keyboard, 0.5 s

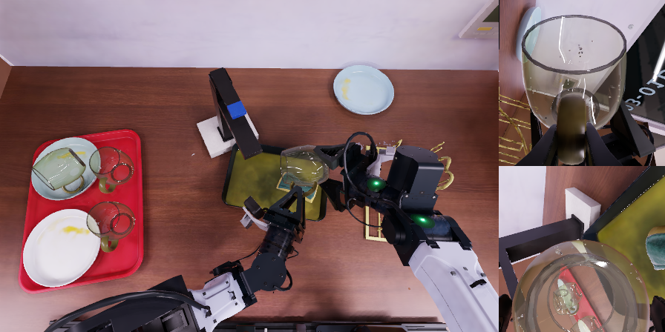R 155 533 204, -59 53 61, 27 84 -47, 87. L 102 545 147, 44 0 90, -31 -94 15, 17. Camera 707, 0 93 36, 100 0 0

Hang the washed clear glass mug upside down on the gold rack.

R> a1 z9 L> d1 s1 x17
